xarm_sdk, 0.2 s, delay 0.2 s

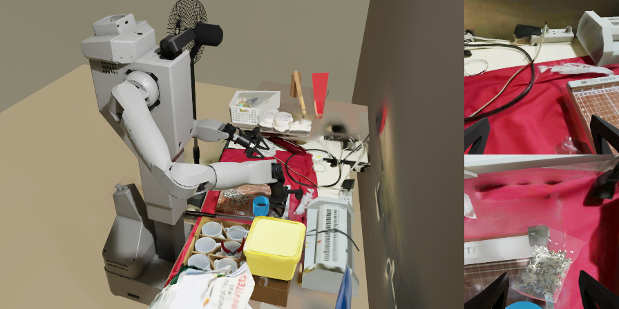R 628 -80 107, 23 3 -97, 8 -100 -1, 62. L 449 240 163, 93 -2 -36, 0 -100 4, 89. Camera 917 -1435 1336, -30 77 -56, 93 36 0
right.set_servo_cartesian([628.4, -80.2, 107.0, -179.3, -13.3, 4.4])
right.set_gripper_position(584)
left.set_servo_cartesian([448.6, 240.3, 162.9, 174.3, -69.0, 5.2])
left.set_gripper_position(841)

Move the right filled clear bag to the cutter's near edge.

right.set_servo_cartesian([626.8, -80.3, 97.8, -179.9, -13.9, 2.9])
right.set_gripper_position(586)
left.set_gripper_position(839)
